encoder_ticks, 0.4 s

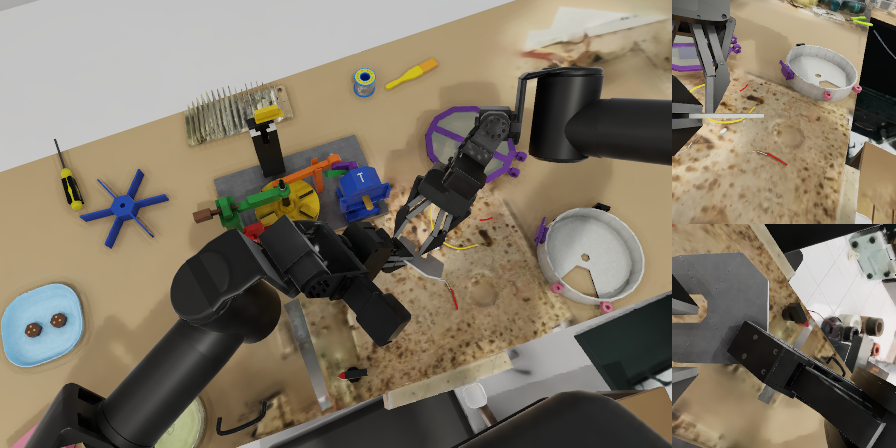R joints -77 -59 109 -88 -30 -29 59, 345 -169 132, -33 65 -68, 83 55 13, 40. L joints -39 27 -63 -108 -29 -9 -60, 318 -128 168, -4 -71 -70, -34 67 -66, 4. Camera 167 39 822, 33 -14 -93, -38 -92 0
1173,1381,3288,1052,1702,1715,2721,40,1605,2352,1334,818,1714,1941,1367,4

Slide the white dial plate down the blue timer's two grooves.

1167,1375,3286,1055,1692,1709,2736,44,1605,2352,1334,818,1715,1941,1370,0
